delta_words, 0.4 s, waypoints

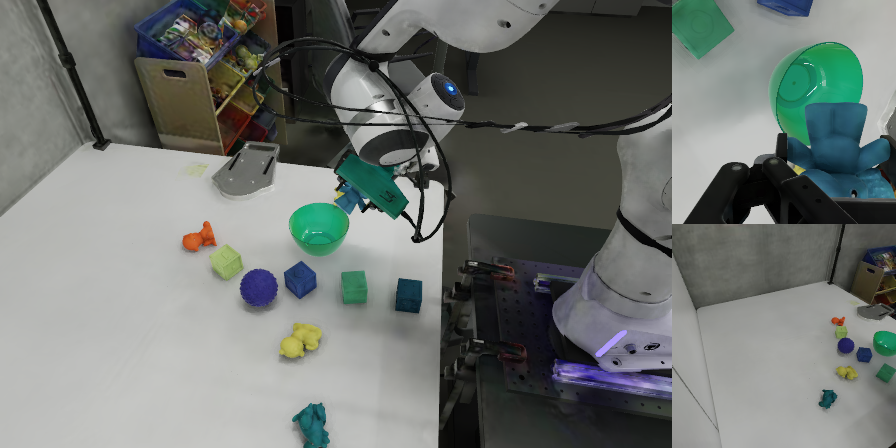R 34 591 691, -39 87 30, -76 -49 42, 68. Camera 813, 0 70 72, 100 0 0

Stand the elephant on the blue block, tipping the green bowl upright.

R left 45 down 4 near 24 tipaway 23 ccw 18 tipright 13 close 40
